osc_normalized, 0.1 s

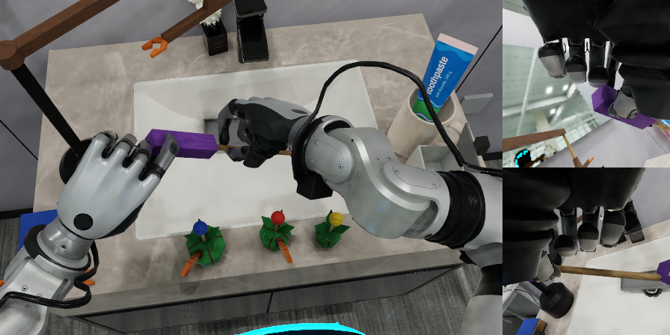R 321 42 224, -9 62 -78, -98 -18 -3, 6, tips -6 -88 145, -9 -110 144, 6 -80 107, 19 -83 99, 33 -86 91. L 303 106 269, 81 -44 -38, 9 -55 83, 24, tips -5 76 146, -8 114 144, 7 78 106, 19 80 98, 33 85 91. Camera 76 30 669, 44 -4 -90, -8 -100 0

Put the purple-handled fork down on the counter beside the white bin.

[0.000, 0.000, 0.000, 0.000, 0.000, 0.000, 1.00, 0.000, 0.000, 0.000, 0.000, 0.000, 0.000, 0.000, 0.000, 0.000, 0.000, 0.000, 0.000, 0.000, 0.000, 0.000, 0.005, 0.002, -0.001, 0.000, 0.000, 0.000, -0.01, -0.002, -0.006, 0.001, 0.000, 0.000, 0.000, 0.000, 0.000, 0.000, 0.000, 0.000, 0.000, 0.000, 0.000, 0.000]
